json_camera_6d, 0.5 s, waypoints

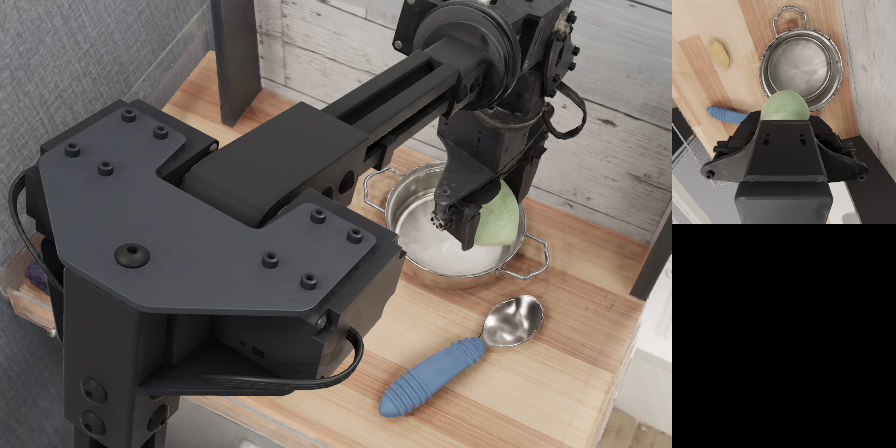R 94 -12 619, 0 57 82, 71 -58 40, 44. Camera 606, 0 -56 -83
{"arm": {"position": [0.094, -0.012, 0.619], "rotation": [-0.706, -0.585, 0.398, 0.708, -0.581, 0.402], "gripper": 0.044}}

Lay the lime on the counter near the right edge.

{"arm": {"position": [0.131, 0.082, 0.591], "rotation": [-0.695, -0.592, 0.407, 0.719, -0.573, 0.394], "gripper": 0.032}}
